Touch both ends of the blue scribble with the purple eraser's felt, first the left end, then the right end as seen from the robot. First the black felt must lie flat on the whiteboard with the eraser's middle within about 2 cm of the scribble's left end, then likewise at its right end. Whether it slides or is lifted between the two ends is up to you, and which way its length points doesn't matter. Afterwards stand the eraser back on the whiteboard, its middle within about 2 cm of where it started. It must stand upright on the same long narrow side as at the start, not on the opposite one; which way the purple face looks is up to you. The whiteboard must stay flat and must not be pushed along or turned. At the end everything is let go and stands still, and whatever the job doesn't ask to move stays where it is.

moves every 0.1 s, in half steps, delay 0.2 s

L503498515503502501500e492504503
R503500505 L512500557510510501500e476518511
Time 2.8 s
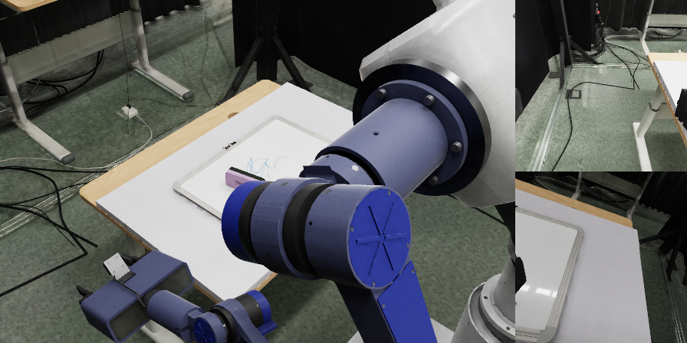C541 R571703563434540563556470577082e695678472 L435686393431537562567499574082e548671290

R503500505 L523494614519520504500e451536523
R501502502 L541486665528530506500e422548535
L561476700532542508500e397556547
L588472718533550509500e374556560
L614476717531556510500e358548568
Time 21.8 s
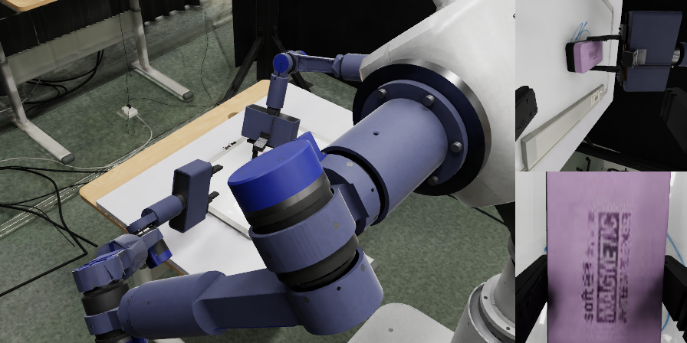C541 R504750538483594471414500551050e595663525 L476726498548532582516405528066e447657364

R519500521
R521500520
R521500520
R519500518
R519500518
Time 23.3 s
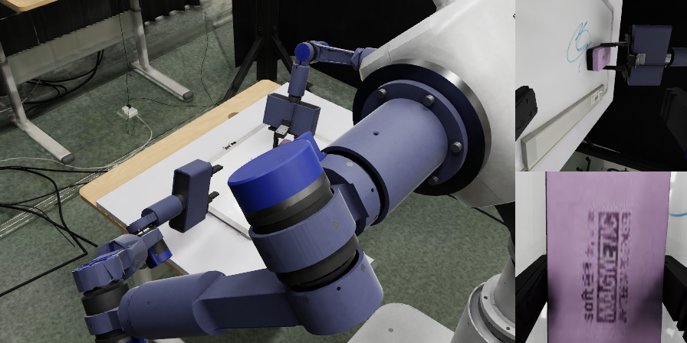C541 R518750553483594471414500551050e606666532 L476726498548532582516405528066e447657364

R512502511
R507502507
R506504506
R507504507
R506502506
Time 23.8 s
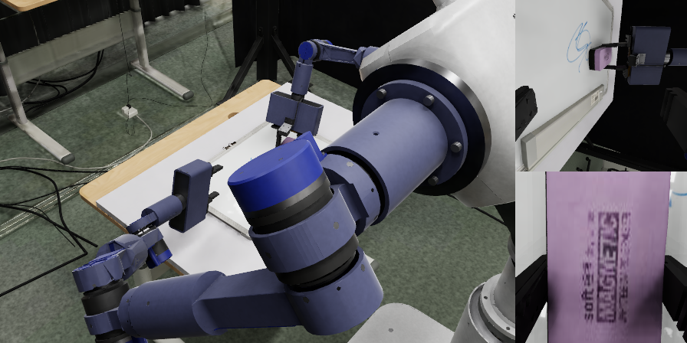C541 R520750555482594471414499550050e607666533 L476726498548532582516405528066e447657364

R505500504
R504490502
R501478502
R500474500
R500474500
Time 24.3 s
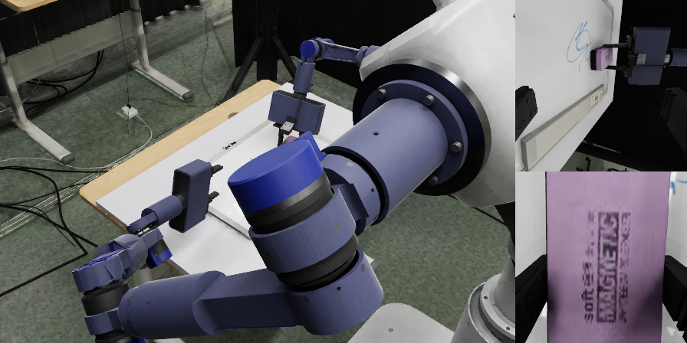C541 R521748556483594471414500551050e608666534 L476726498548532582516405528066e447657364

R500484500
R500496500
hold
hold
R436488437488500508490e467492486
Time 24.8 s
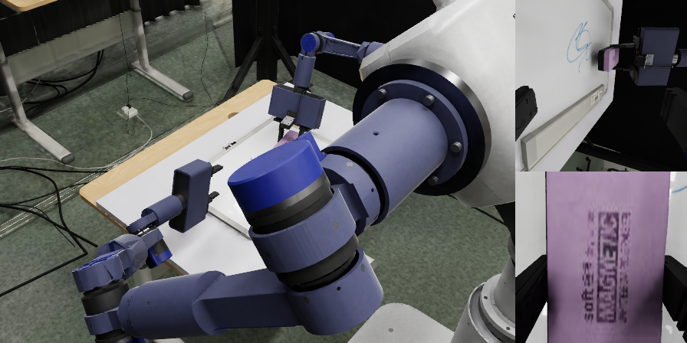C541 R521745556483594471414500551050e606665533 L476726498548532582516405528066e447657364

R311448297467500522490e399470450
R350454333475498517490e419476458
R344428303473498518490e410462447
R352424301471500514490e410456445
R414448379482498509490e444472463
R483490478
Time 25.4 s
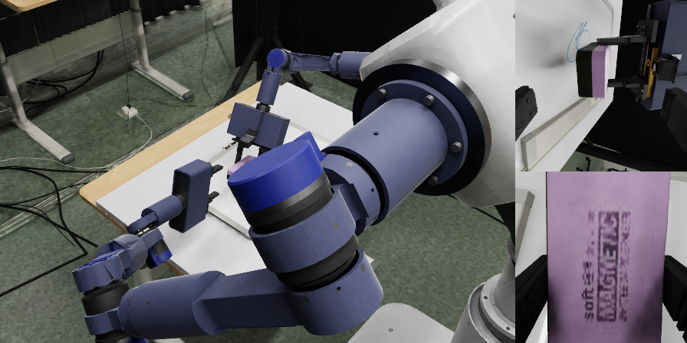C541 R481730507469580448413500550050e591660525 L476726498548532582516405528066e447657364

hold
hold
hold
L500498500500500500460
L500500500500500500460
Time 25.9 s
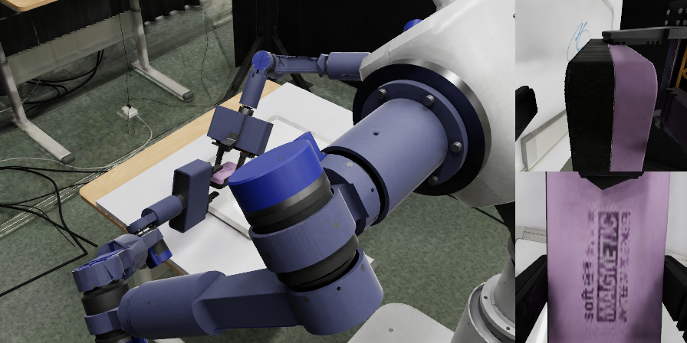C541 R479728505468579447414499551050e585657521 L476726498548532582516405528066e447657364

L500500500500500500463
L500500500500500500480
L500500500500500500490
L500500500500500500490
L500500500500500500490
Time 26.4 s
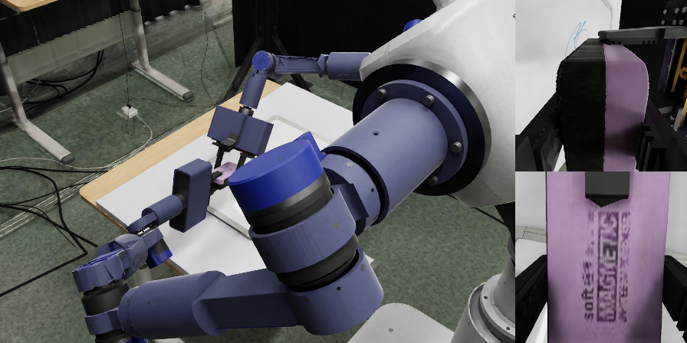C541 R479729505468579447414499551050e585657521 L476726498548531582515405527027e447657364

R500500500500500500522
R500500500500500500522
R500500500500500500514
hold
hold
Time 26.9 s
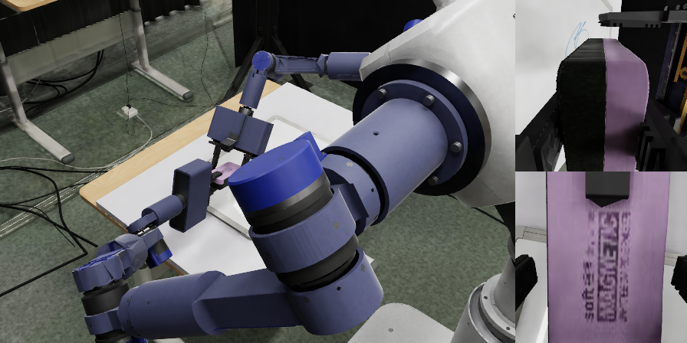C541 R479729505468579447414499551071e585657521 L476726498548531582515405527027e448658363

hold
L500500500522514536490
L500500500544528574490
L500502500548532583490
L502502499547532581490
L502500499548532583490
L502500499548530583490
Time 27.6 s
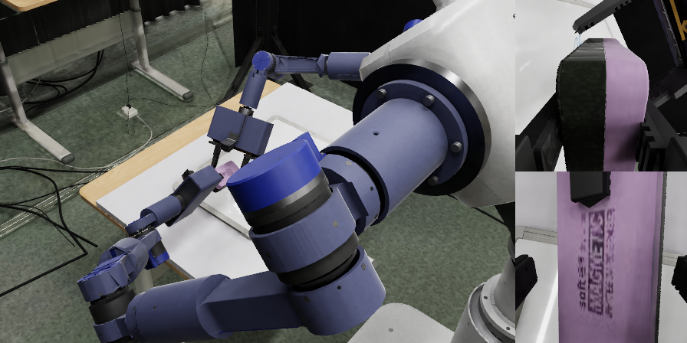C541 R479729505468579447414499551071e585657521 L475727498548532582570429487027e450661362

L500500500550530582490
L500502500547532581490
R500500500500500500460 L503502501526518545490
R501500502500500500460 L502500499506504508490
R500500500500500500460
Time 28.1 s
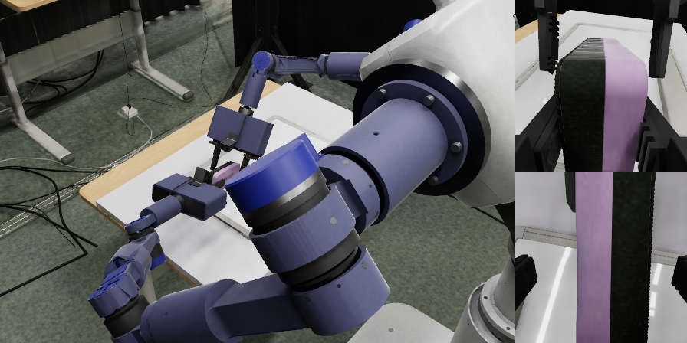C541 R479729505468579447414499551059e585657521 L475727498548532582586500450027e454664361

R500500500500500500475
R500500500500500500488
R500500500500500500490
R500500500500500500490
R500500500500500500490
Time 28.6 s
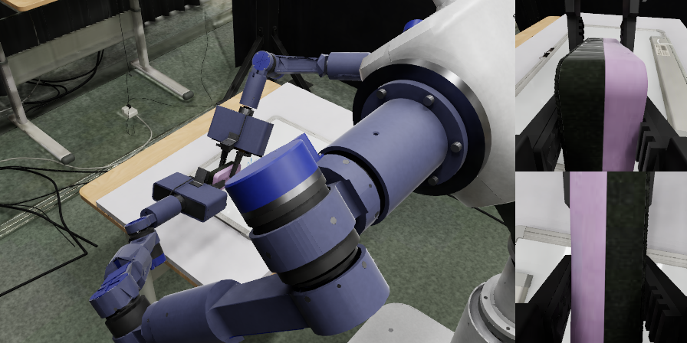C541 R479729505469579447414500551027e585657521 L476727498548531582586500449027e454665361

L500500500500500500540
L500500500500500500540
L501500502500500500528
L500500500500500500512
hold
hold
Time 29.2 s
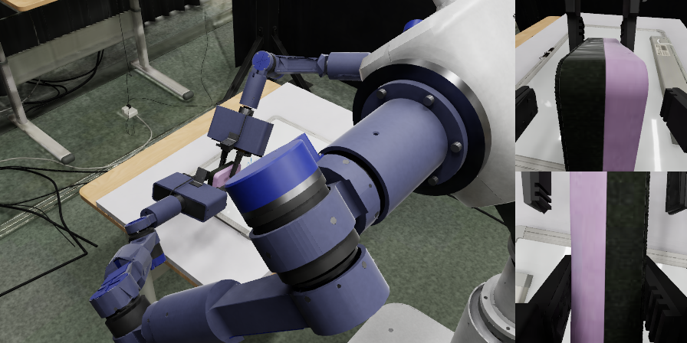C541 R479729505469579447414500551027e587658521 L476727498548531582586500449066e453665360

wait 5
R503506505502516496490 L494496492
R509510511503532493490 L491492482
R513514513503534493490 L487490480
R514516514502534492490 L487490480
R512514514502536492490 L487488480
R512514514504536492490 L487486480
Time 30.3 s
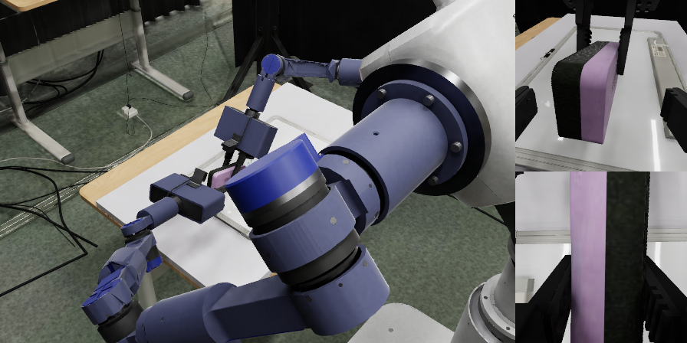C541 R481731507461581457430504571027e595665520 L474725494549531582586499449066e451664357

R513514513504536492490 L488486482
R513516513503536493490 L488486482
R511516512503536493490 L488484482
R511514512502536492490 L489482483
R511512512502534492490 L489482483
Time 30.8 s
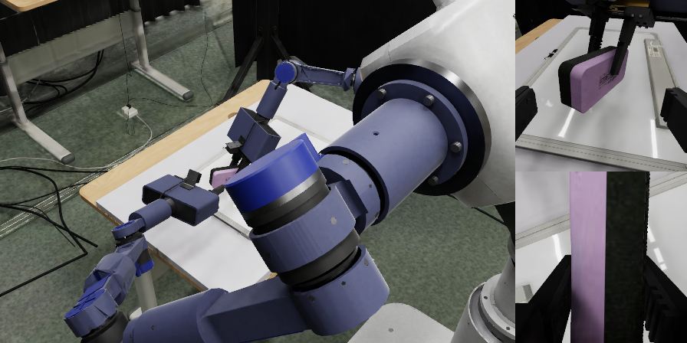C541 R484735511455585474459507591027e603672518 L471721489549531582586499449066e447662351

R512514514504536492490 L489482483
R512514514504536492490 L489482483
R512512511503534493490 L490480485
R506508506502520496490 L492488491
R505508504501518494490 L493490493
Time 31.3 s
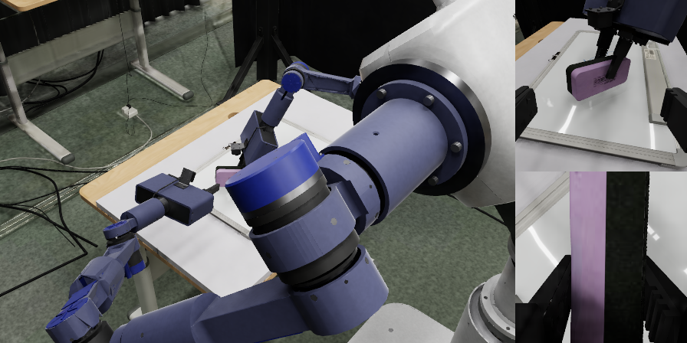C541 R487738515456589492493506600027e606676513 L469716485549531582586499449066e444659346

R508510509501528494490 L493486490
R506508506502522496490 L493488490
R506508506501518494490 L494488492
R506508508501522494490 L494488492
R506508508502522496490 L494488492
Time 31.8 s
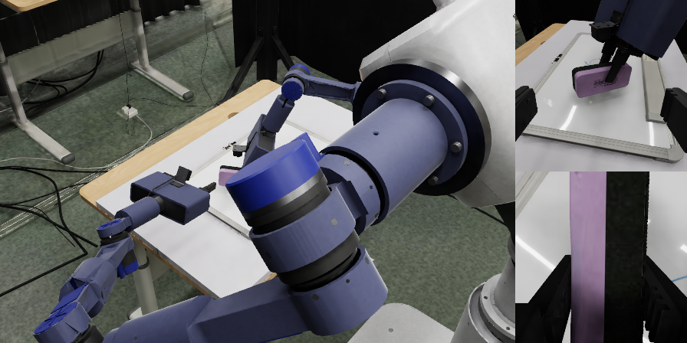C541 R489740517459591501513505599027e606677509 L468713483548531582586499449066e442657343

R504506502501514497490 L497492495
R504504502501512497490 L497492495
R505506504502516496490 L497490495
R505506504502516496490 L494490494
R504506502501514497490 L494492494
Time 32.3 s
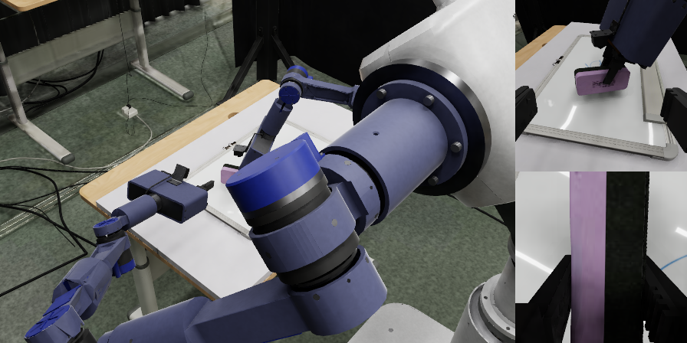C541 R490742518463592509529503596027e605678505 L467710481548531582586499449066e440656341

R502504503501512497490 L497494495
R503506505501512497490 L499496498
R503506505501512497490
R504506502501512497490
R504504502501512497490
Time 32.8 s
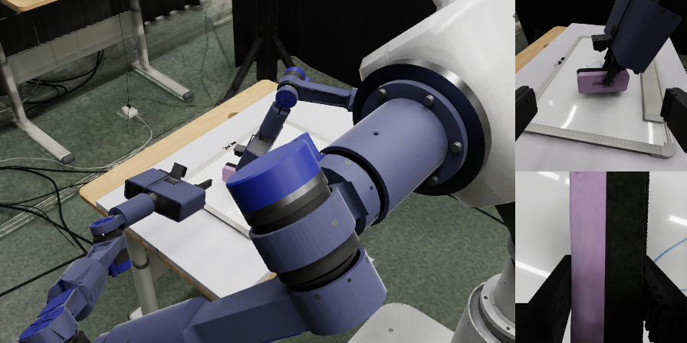C541 R491743520466593514540501591027e603678502 L466709481548531582586499449066e439655339

R502504503501514497490
R502504503501510497490
R501506502
R500506500
R500506500
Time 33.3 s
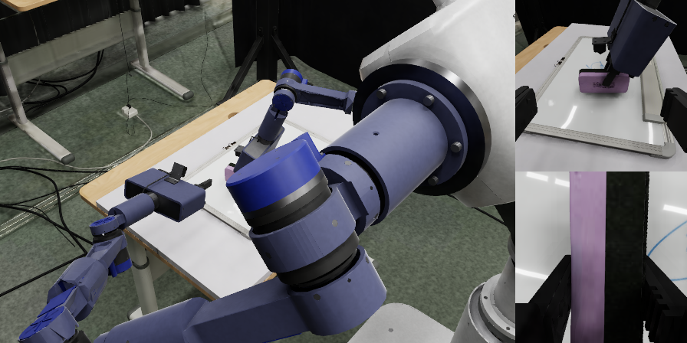C541 R492745520470594517549500587027e601677500 L466709481548531582586499449066e439655339

R500506500
R500508500
R500506500
hold
hold
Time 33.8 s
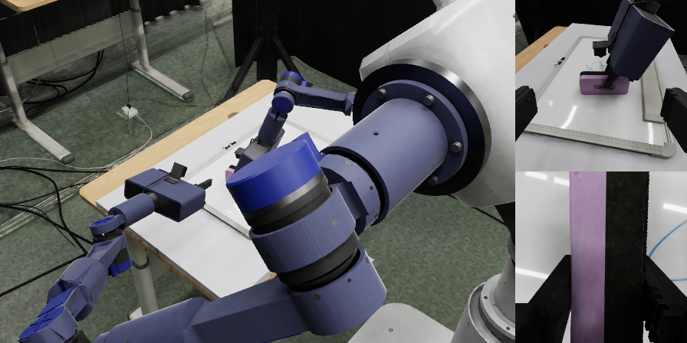C541 R492746520470594517549500587027e601677499 L466709481548531582586499449066e439655339

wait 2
R500500500500502500539
R500500500500502500539
R500500500500500500528
R500500500500500500511
hold
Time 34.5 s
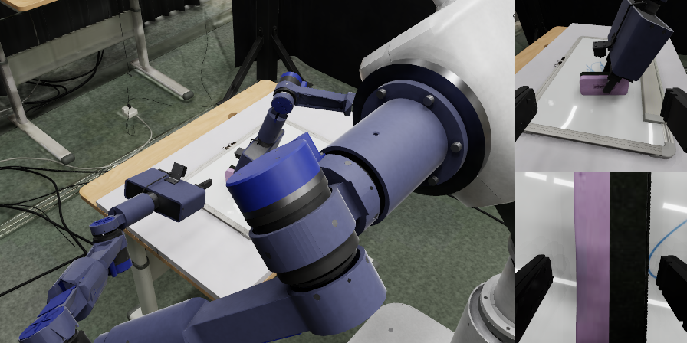C541 R492746520470594517549500587065e601677499 L466709481548531582586499449066e439655339

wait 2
R500488500
R500476500
R500472500
R500472500
R498474501
